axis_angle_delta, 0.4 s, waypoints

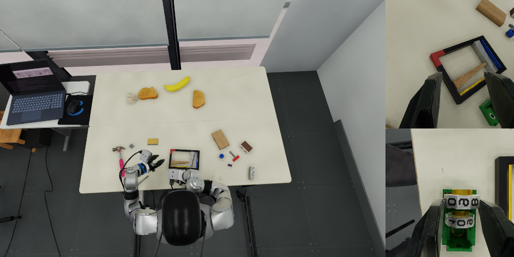R 183 40 50, 7 49 -87, 99 -15 -1, 33. L 279 122 120, 49 -69 -53, -59 -71 38, 42. Camera 68 -35 1104, 35 -2 -94, -7 -100 0

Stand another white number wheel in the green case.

right position: 0.0 -0.2 -0.4; rotation: -0.82 0.32 -0.48 0.3; gripper: 2.2
left rotation: -0.83 0.12 -0.54 0.1; gripper: 4.3
